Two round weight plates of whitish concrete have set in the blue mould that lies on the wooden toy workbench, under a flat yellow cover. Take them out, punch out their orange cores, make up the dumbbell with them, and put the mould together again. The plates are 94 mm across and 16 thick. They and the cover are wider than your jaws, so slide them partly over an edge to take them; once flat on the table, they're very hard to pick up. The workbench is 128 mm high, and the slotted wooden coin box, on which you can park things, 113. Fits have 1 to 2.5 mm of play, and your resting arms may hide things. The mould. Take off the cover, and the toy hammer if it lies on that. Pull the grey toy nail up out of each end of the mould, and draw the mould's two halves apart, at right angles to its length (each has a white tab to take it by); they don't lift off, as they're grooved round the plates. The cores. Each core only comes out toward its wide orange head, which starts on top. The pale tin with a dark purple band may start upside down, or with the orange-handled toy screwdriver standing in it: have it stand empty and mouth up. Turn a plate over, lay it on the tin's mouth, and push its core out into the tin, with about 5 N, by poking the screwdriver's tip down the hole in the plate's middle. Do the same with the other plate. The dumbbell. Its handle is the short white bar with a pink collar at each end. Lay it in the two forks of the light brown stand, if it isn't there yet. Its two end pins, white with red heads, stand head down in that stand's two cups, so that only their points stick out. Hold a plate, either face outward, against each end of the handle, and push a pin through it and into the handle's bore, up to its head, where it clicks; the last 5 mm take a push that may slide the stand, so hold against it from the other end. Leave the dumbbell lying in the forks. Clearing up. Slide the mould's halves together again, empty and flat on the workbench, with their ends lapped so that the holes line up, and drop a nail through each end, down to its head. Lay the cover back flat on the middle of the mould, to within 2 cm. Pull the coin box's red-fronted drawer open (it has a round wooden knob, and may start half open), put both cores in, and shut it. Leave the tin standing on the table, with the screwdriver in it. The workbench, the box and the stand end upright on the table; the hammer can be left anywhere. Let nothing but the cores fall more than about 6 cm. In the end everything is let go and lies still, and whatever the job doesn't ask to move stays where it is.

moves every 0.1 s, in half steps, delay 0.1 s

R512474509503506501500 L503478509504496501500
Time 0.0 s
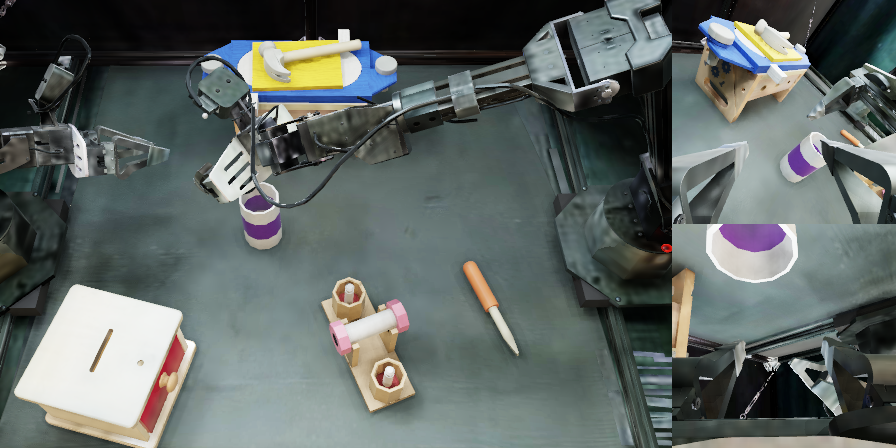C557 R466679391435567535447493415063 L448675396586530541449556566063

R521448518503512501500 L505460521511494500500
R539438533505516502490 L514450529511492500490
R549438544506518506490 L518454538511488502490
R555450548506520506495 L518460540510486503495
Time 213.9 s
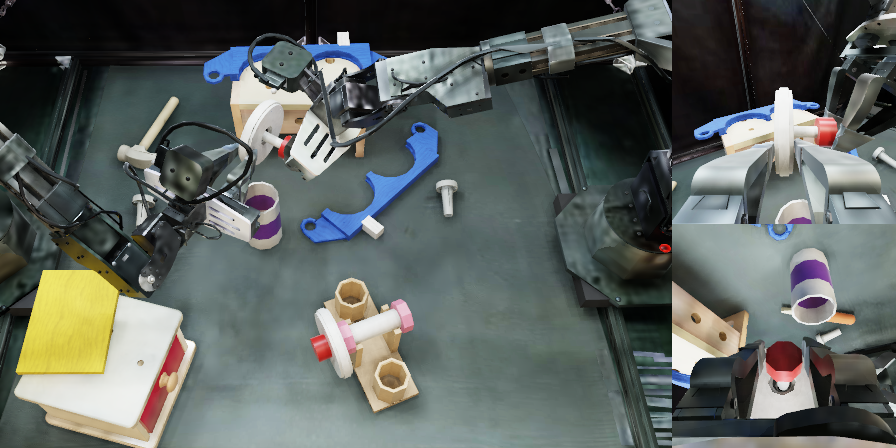C557 R494670390450583526454500411029 L480665389546504589412493546016

R477486506 L503498497
R500500500500500500490 L503498497
R500500500 L507496495
L506496494
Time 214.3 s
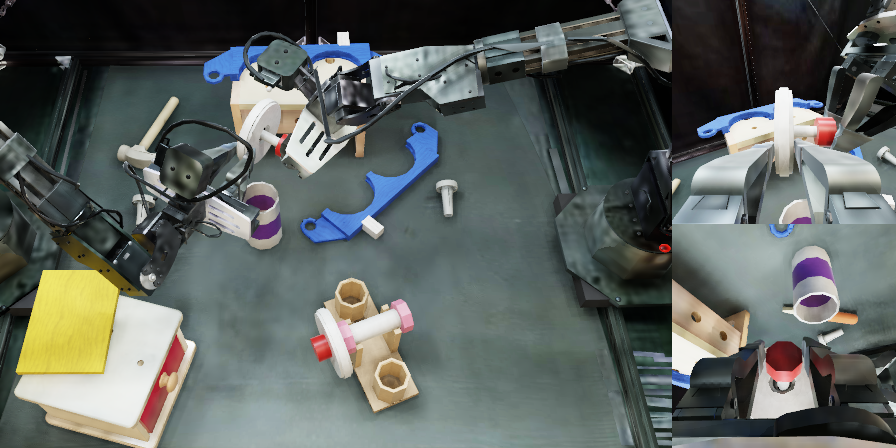C557 R493671391450583526454500411029 L479665389545504589411493546016

L504496494
L501498497
R499498498
hold
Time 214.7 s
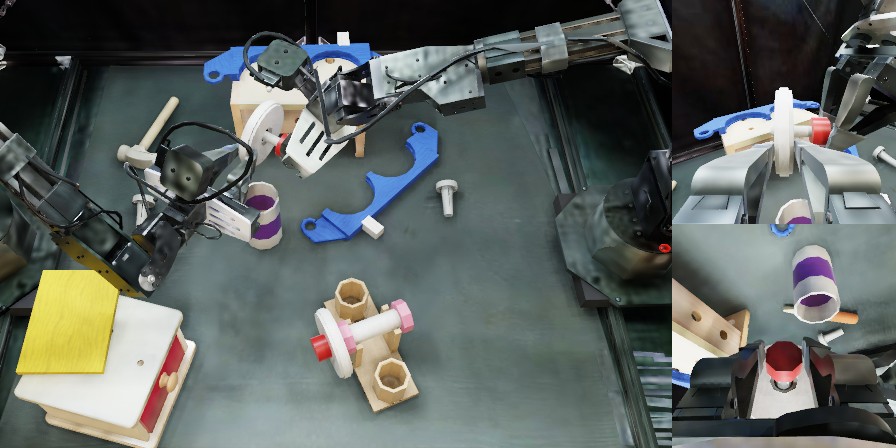C557 R493671391450583526454500411029 L480665389547504588412493547016

hold
R499496498
R496494499499500503490
R491490499498500505490
R489490500498500505490
R487492500
R483492506
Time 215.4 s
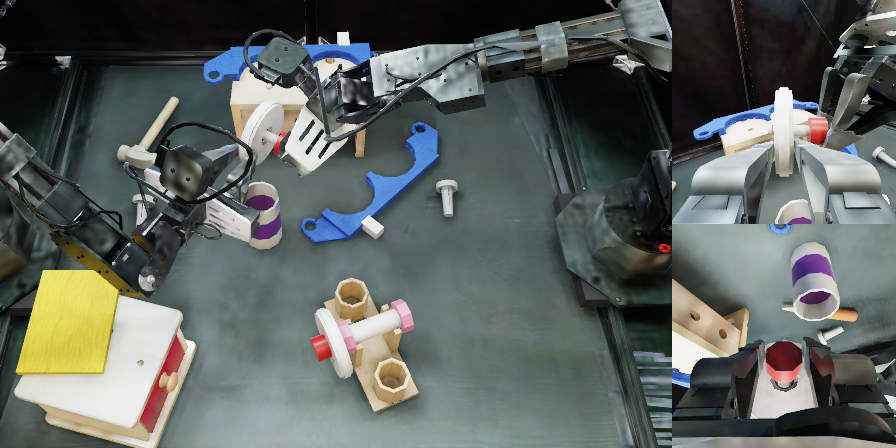C557 R493670391449582525453499412029 L480665389547503588412493547016

R482492504
R484494508
R482494509
R484494508
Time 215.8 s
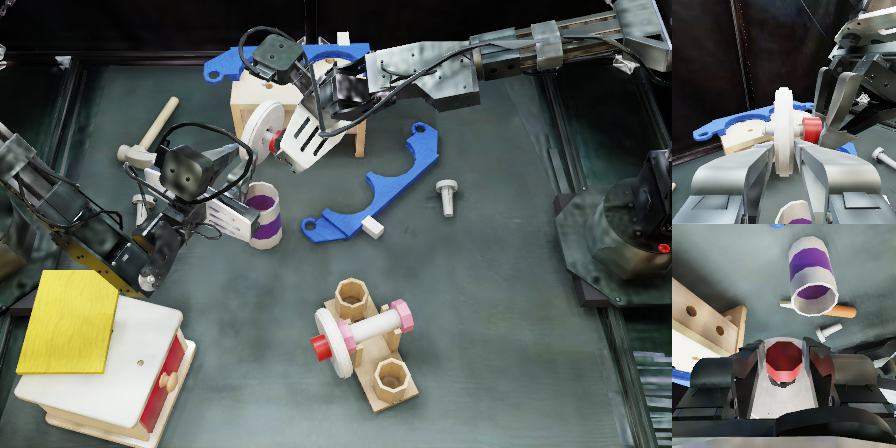C557 R491670392449582525454498411029 L480664389547503588412493547016

R482494509
R482494509
R483494506
R489492504
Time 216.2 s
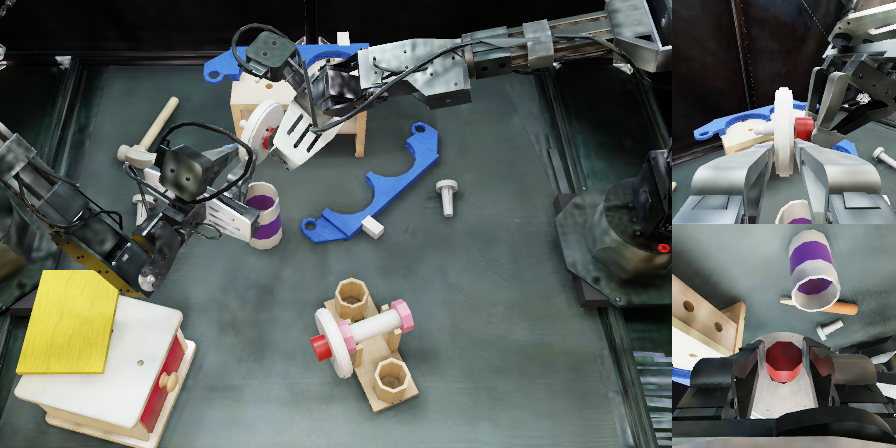C557 R489670393449582525454498411029 L480665389546503588412493547016

R492494503
R492494503
R492492503
R492494503
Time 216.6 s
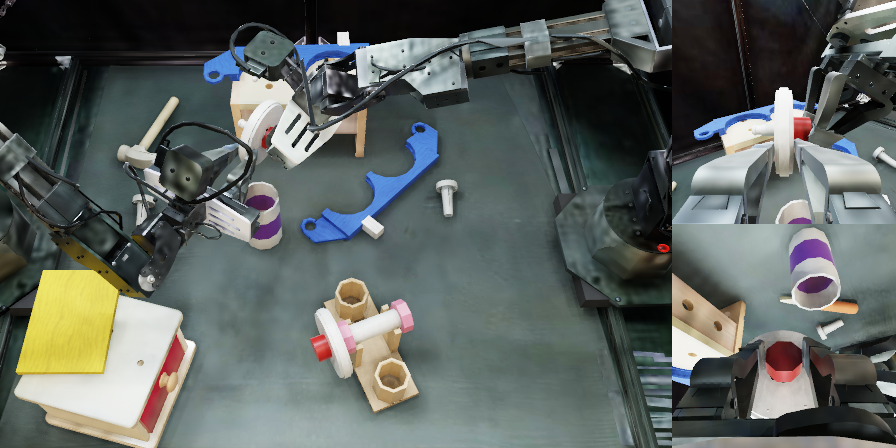C557 R489670393449582525454498411029 L480665389546503588412493547016

R494494500
R496494499
R496496499
R496494499
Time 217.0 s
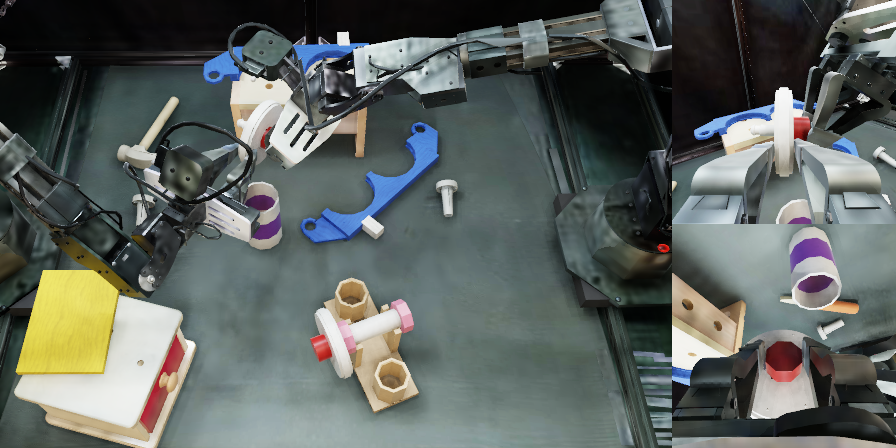C557 R488670393449582525454498411029 L480665389546503589412493546016

R496496499
R498494501
R498494501 L502500499500500500514
R498496501 L502500499500500500513
R497496499 L502500499500500500510
L498504501
L498504501
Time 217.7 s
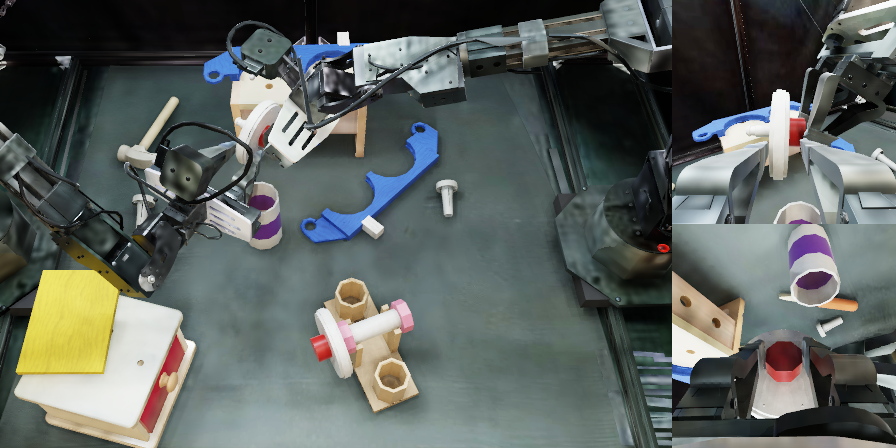C557 R488669393448582525454498411029 L480664389547503588412493547027

hold
L484502474499500503500
L473500446497502503500
L475498447
R514504493502494499490 L489496438494510506500
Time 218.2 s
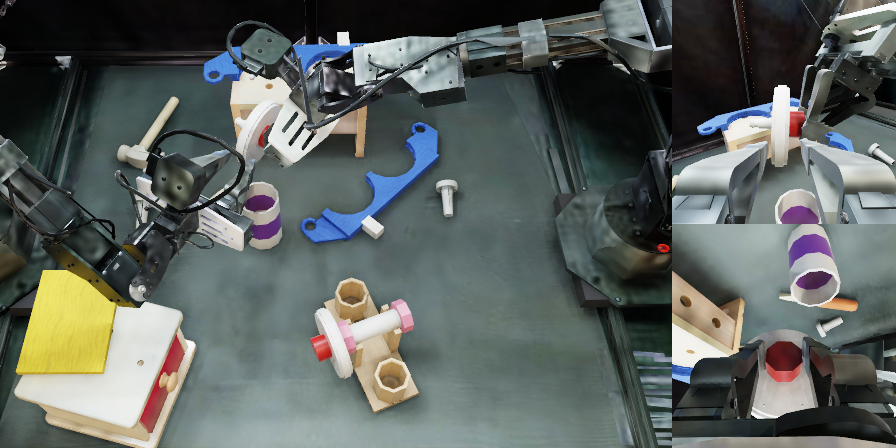C557 R488669393448582525454498411029 L477664382548505588413494548027

R528510484502490499490 L498494435489514510500
R529506486502492499490 L502494446490514508500
R536504477504488501490 L510498439491516510480
R548508473506484500490 L517496435489516510480
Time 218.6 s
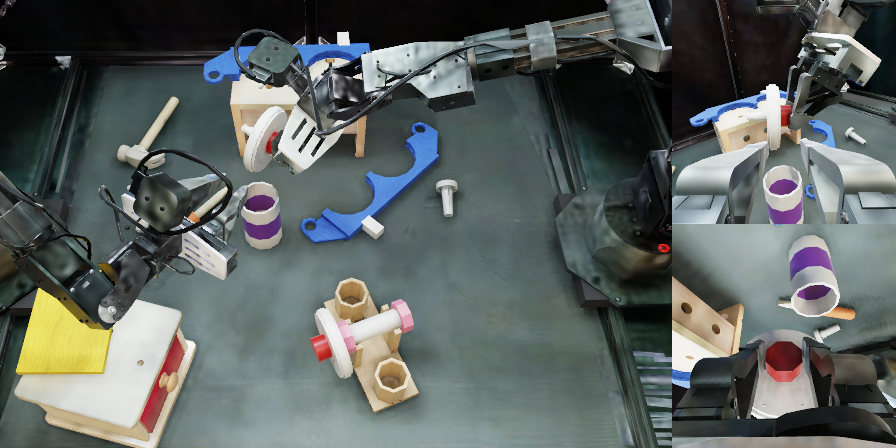C557 R491671391448582524458499409029 L478663372554512583417492555018

R542506475504484501490 L516496442489514510490
R551512469506482498490 L518502443488516508500
R564518465506478498490 L521506444488516508500
R574522457508474497490 L524508436489516510500
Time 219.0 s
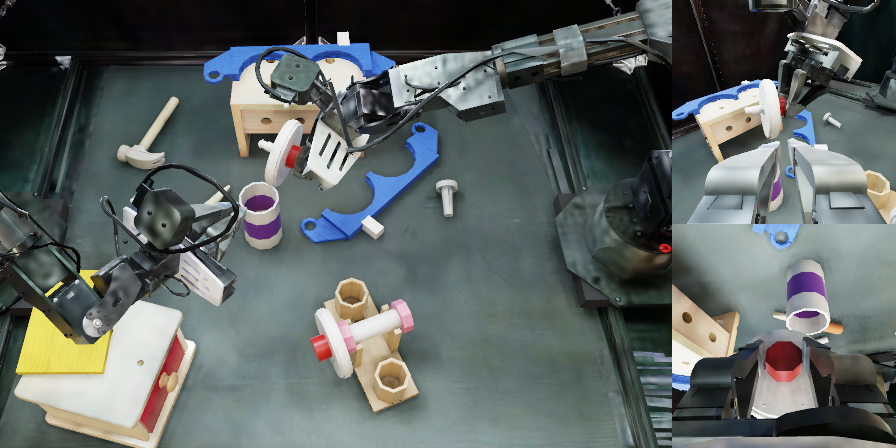C557 R499673387446581520469503405029 L481664362561521577423492563006

R550514468506482498490 L515506457494512508500
R551518469505482496490 L515516457494512508500
R562522466507478495490 L519528451491514510500
R575526459507474495490 L524534441489516512500
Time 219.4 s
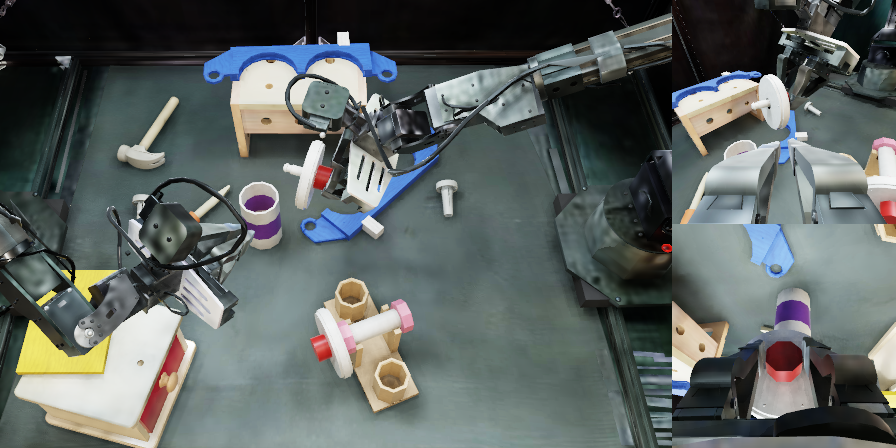C557 R508676381444581517481507402029 L484665354565528570428493569006

R553520469506482498490 L515526459494512508500
R553524471505484496490 L514532461494512508500
R563528467507480495490 L517542458493514511500
R575532459507476495490 L521550450491518512500
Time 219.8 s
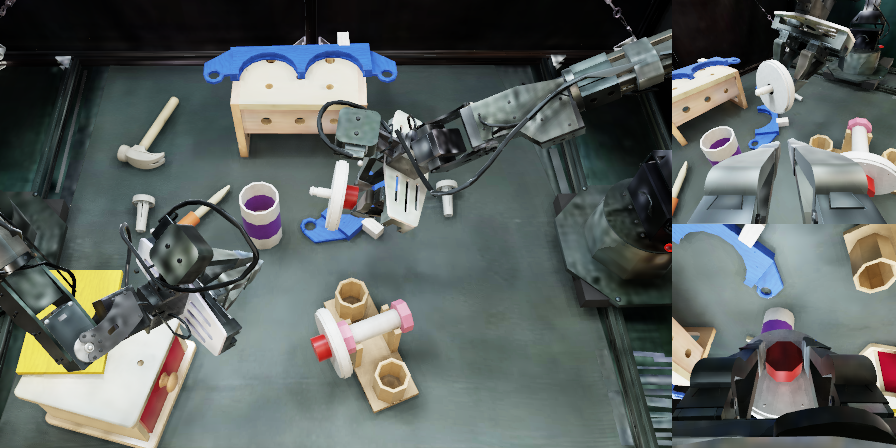C557 R518678375443581513493511401029 L487670347569535563434494575006

R555526470505482496490 L513536464494512508500
R554526473504482494490 L513540466494512508500
R564532471508480493490 L516546462493514509500
R577538460508476493490 L518556455491518512500
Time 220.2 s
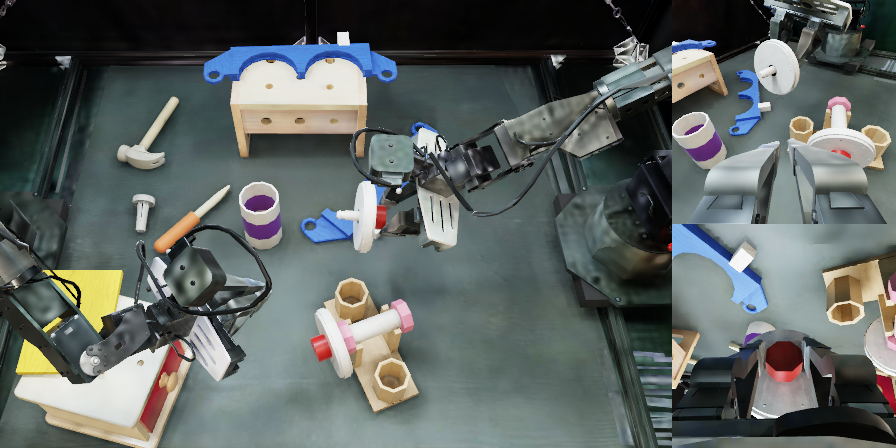C557 R527681370442581509505514401029 L490677340572542556441495580006

R555530470506482494490 L511540471494512508500
R554528473504482494490 L513540472494512506500
R564534471506480494490 L520546467492514507500
R577540460508474493490 L525556464489516510500
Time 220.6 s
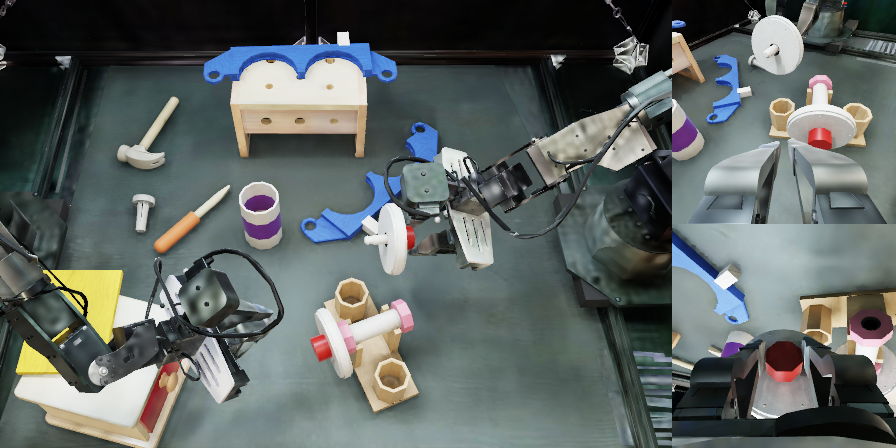C557 R536684364442581504518518403029 L492684334574548547448496585006

R556534472506482494490 L517538477494510506500
R550536474506484494490 L519534489496508506500
R549540476508486493490 L524532490495508504500
R552542473507484491490 L525534491494508506500
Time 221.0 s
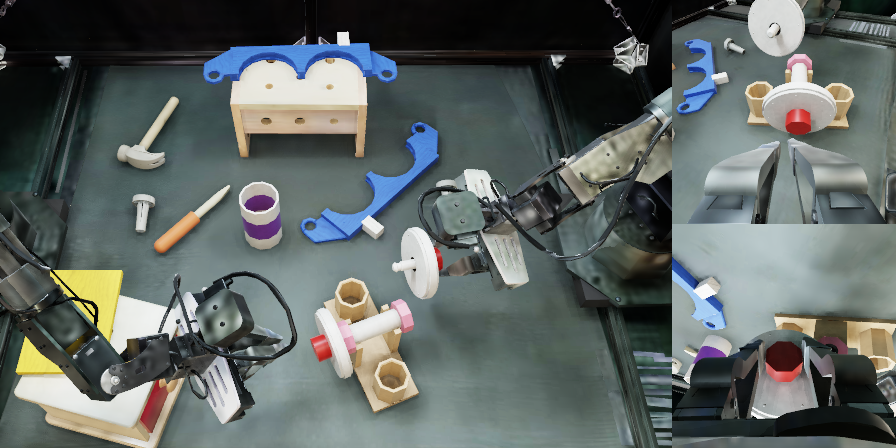C557 R544688358442582500529520406029 L495690330575553539454498589006

R546538475508484493490 L521530495496506506500
R540534488508488493490 L518524496497504503500
R525534491506492494490 L517518500
R514534497504496494490 L518516504499502503500
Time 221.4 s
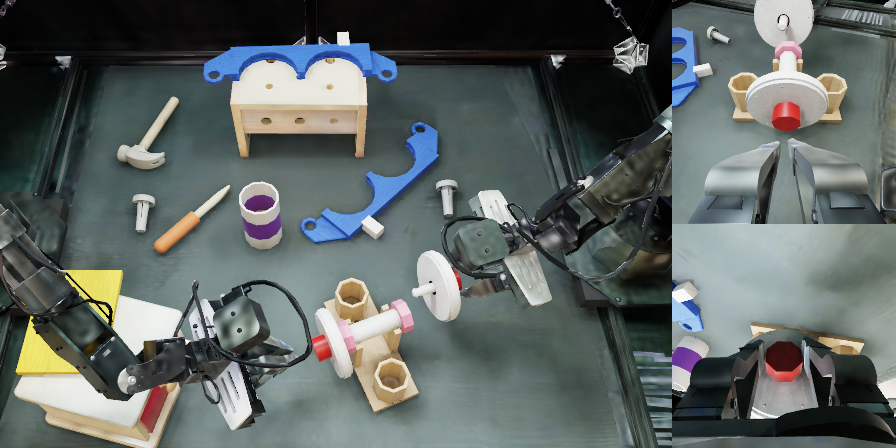C557 R548690353443582497537523410029 L498694328575556535458500591006

R508536499504496492490 L518514509
R508536499506496492490 L518512509
R508536499506498494490 L516510509501502502500
R508534499506498494490 L515512507
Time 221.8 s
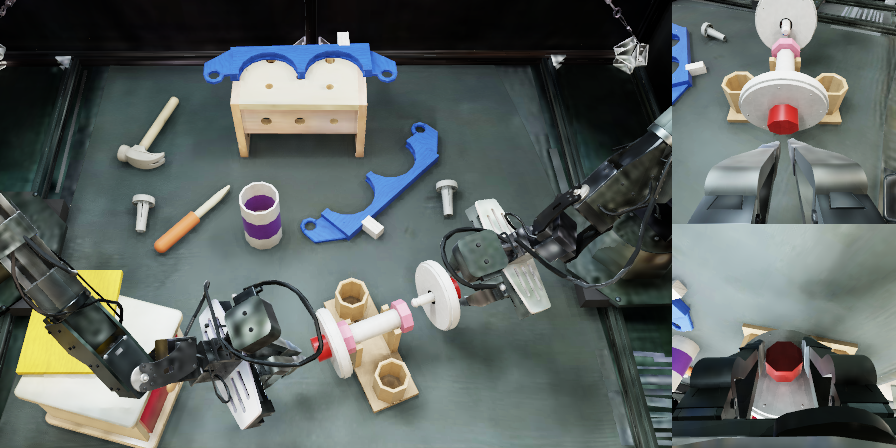C557 R547693351443582497539523411029 L500695329575557534458501591006

R508532499504496494490 L515512507
R511528502504498494490 L511508507
R510522505504500494490 L506508506
R513520508504502492490 L504504505
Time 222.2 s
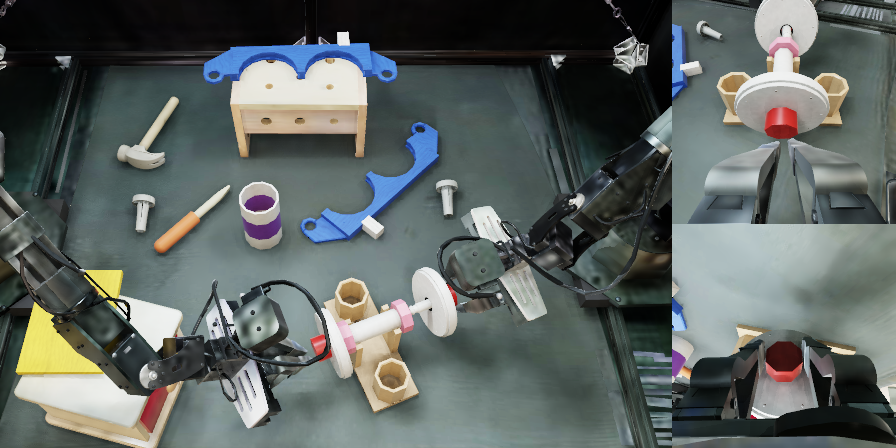C557 R547695350443582496540523412029 L502696329575557534458501591006

R513520508504502492490 L504504505
R512518509504502494490 L502504506
R512518509504502494490 L504504505
R511514507502500495490 L501504504
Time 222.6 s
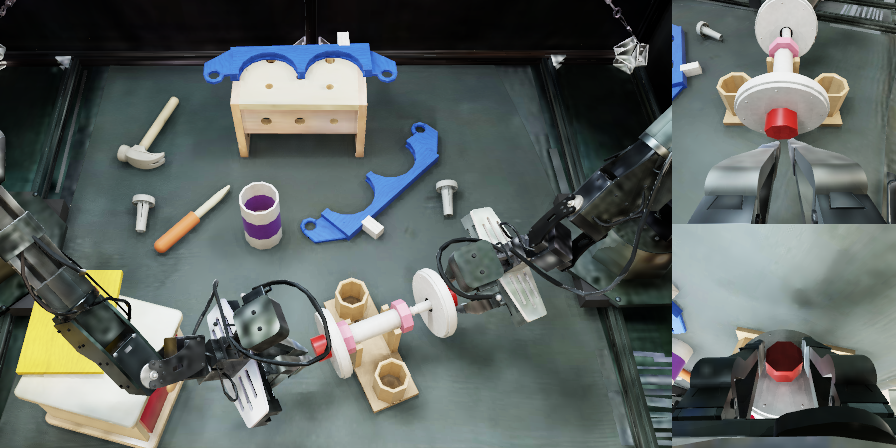C557 R547696351444583497540524412029 L502697330575557534458501591006

R508510506 L501504504
R506506504
R503504501
hold
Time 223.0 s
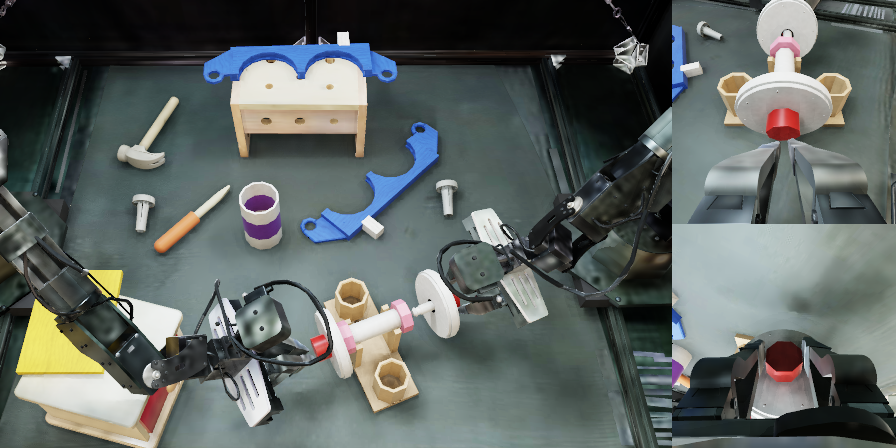C557 R548697351446584497541523412029 L502697330575557534458500591006

hold
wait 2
R494502502
R489504504502500499490
R489504504
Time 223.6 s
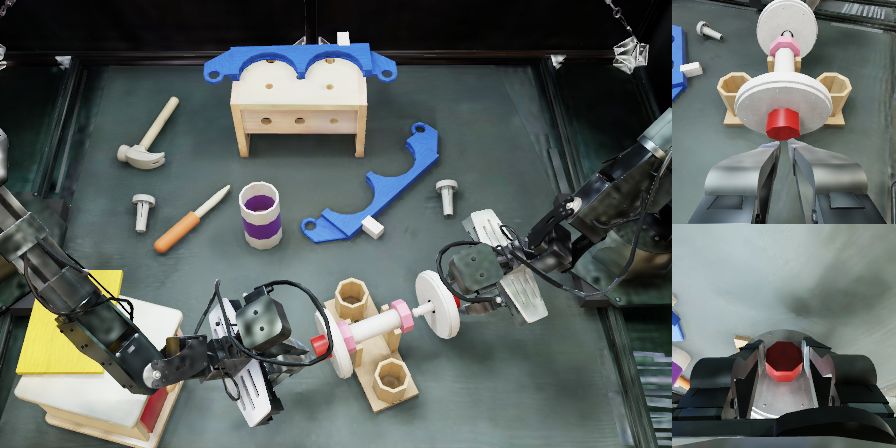C557 R548698351447584497541523412029 L502697330575557534458500591006

R489498500
R488494496
R490492495
R490492495
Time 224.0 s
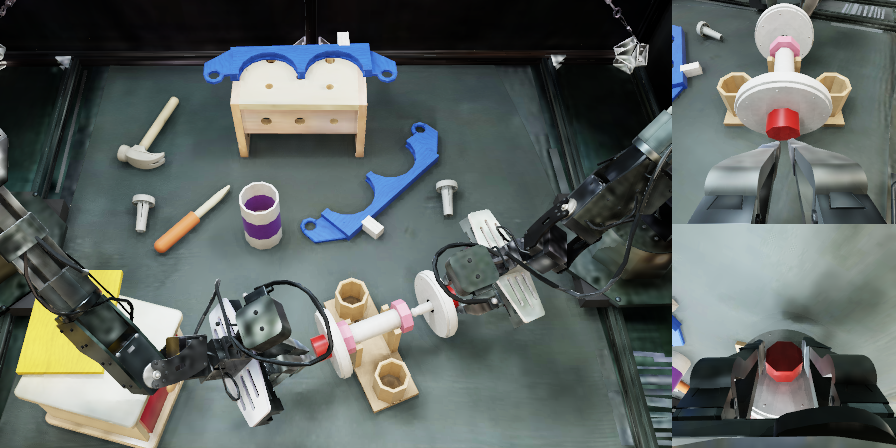C557 R548699352447585498541524412029 L502697330575557534458500591006

R490490495
R490490495
R490492495
R495494498
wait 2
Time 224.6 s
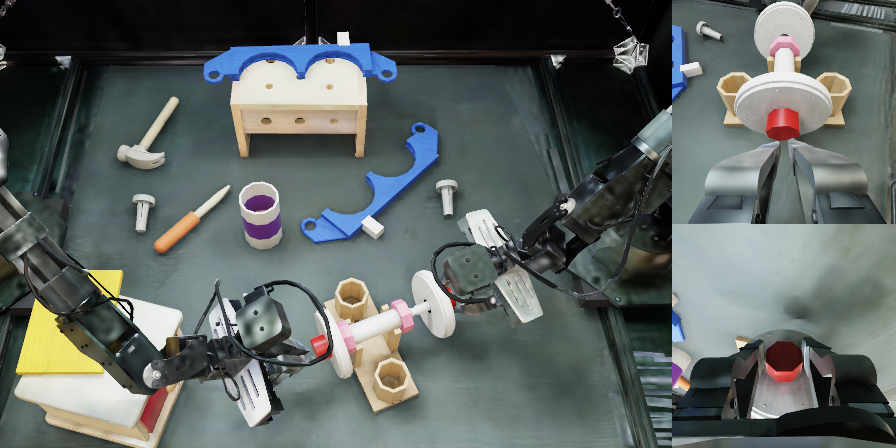C557 R547698351446584497541524412029 L502697330575557534458500591006

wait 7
R495500498
R493500498 L500500500
R492502496 L502500499
R495506498
R494506496 L504498501
R492504496 L504500501
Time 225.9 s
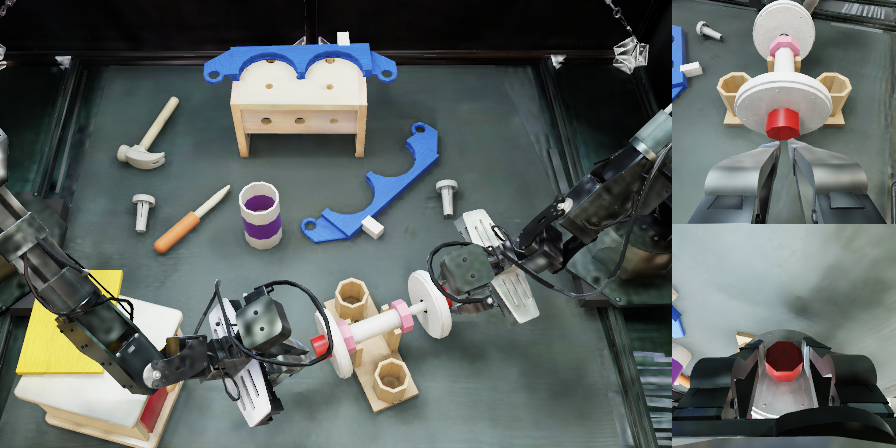C557 R546698351446584498541524412029 L502697330575557534458500591006

R490504495 L504498501
R487502494 L505498502
R488502496
R489502493
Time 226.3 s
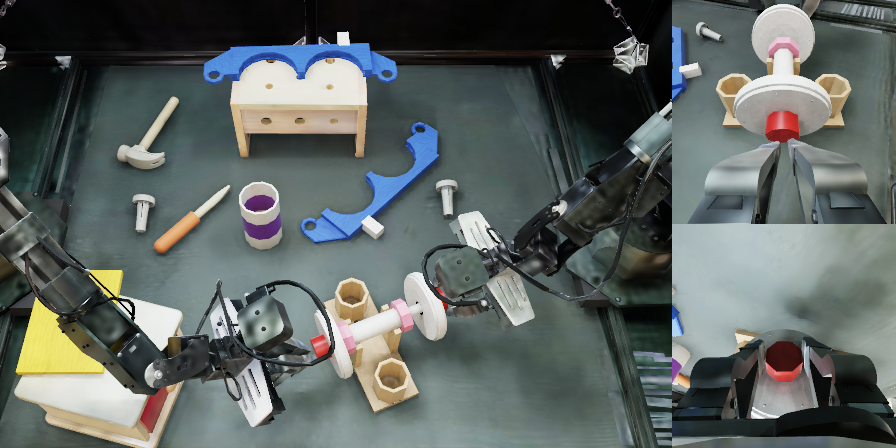C557 R544698350446584498541524412029 L503697330575557534458500591006

R485502495
R490502495
R489502493
R487502492
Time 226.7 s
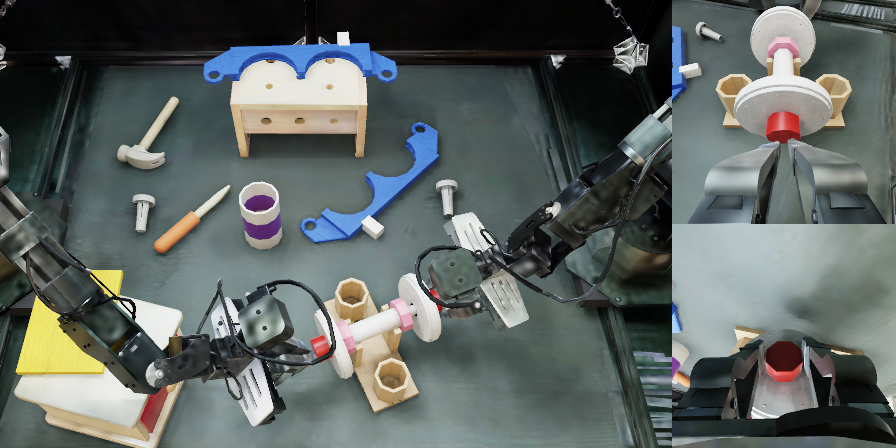C557 R542698350446584498541524412029 L503697330575557534459500591006

R487502492
R492502496
R497500497
hold
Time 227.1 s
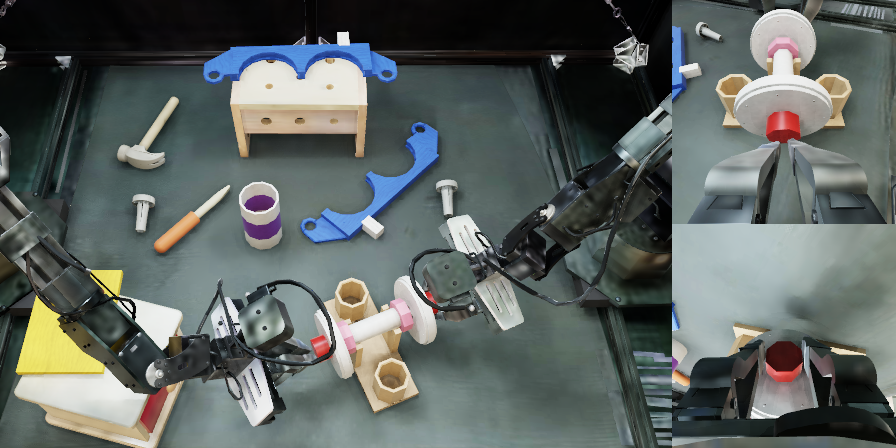C557 R541698349446584498541524412029 L503697330575557534459500591006

hold
R497500497
hold
hold
hold
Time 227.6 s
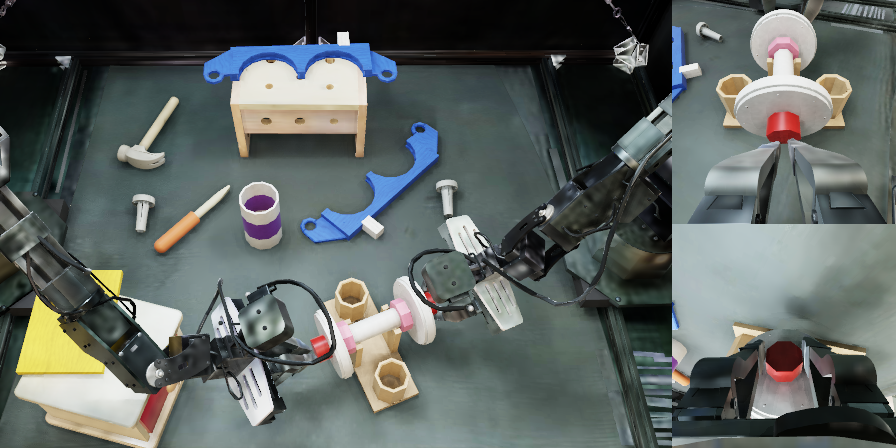C557 R541698349446584498541524412029 L503697330575557534458500591006

hold
R497498497 L501498504
R494498496 L503498509
R492498494499500503490 L506496511499498498500
R491496493 L507494514
R488494491497496503490 L509494520499496498500
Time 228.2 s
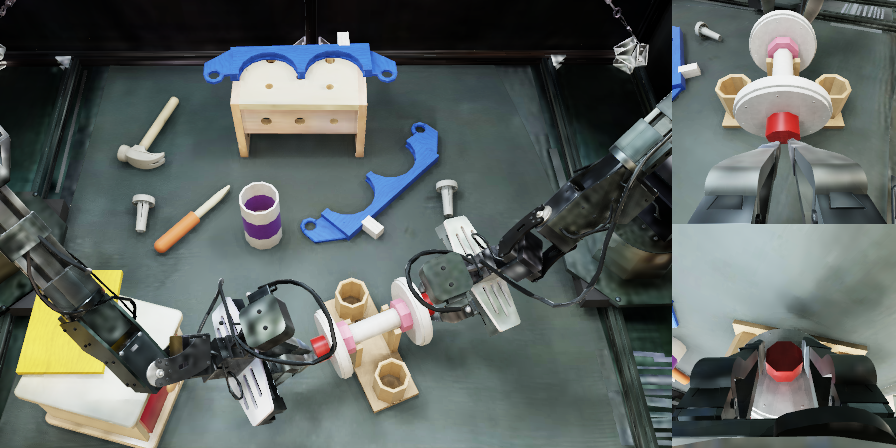C557 R540698349446584498541524412029 L503697330575557534459500591006

R486490490497496503490 L511492526501494497500
R485490486496496506490 L512492528501494497500
R481486483496498506490 L516490533501492497500
R481486483496496506490 L514492535501492497500
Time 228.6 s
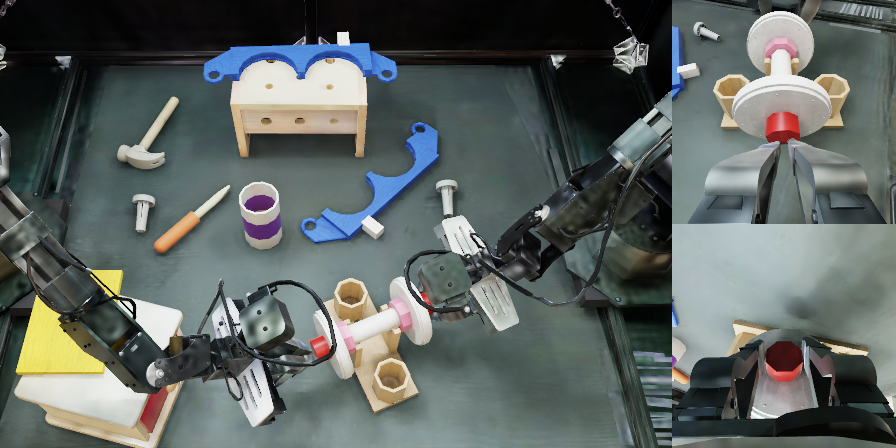C557 R539698349446584498542525413029 L503697330575557533459500591006

R484486484496496506490 L514490535501492497500
R486488484495498504490 L516492535501492497500
R483486483495498504490 L514492535501492497500
R487490488495498504490 L511494530501492497500
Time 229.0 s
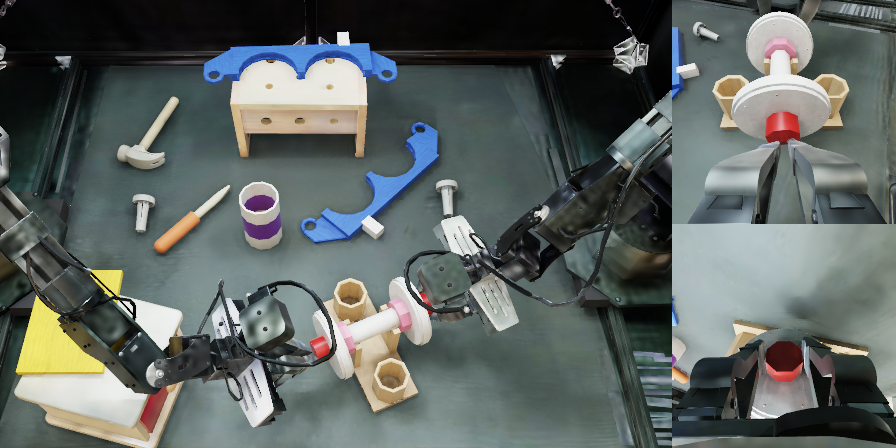C557 R539698349446584498542524413029 L503697330575557533459500591006

R489490487 L508494523501494497500
R490492489 L509494525499494498500
R492494490497500503490 L505496520
R495494491 L503498516500496500500
